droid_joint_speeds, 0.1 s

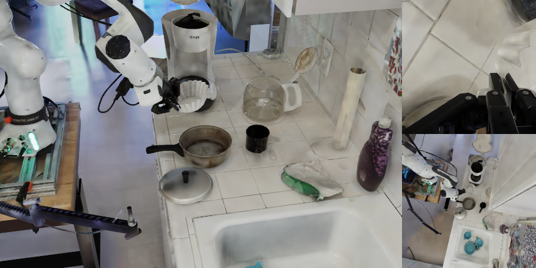R joints 42 -14 -68 -146 43 150 -11, 484 -147 121, 45 37 -81, 62 51 59, 3. Camera 351 -1324 870, 14 80 -59, 98 -18 0

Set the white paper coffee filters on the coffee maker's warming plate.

[-0.01, -0.03, 0.05, -0.04, -0.01, 0.05, 0.04, 1.00]
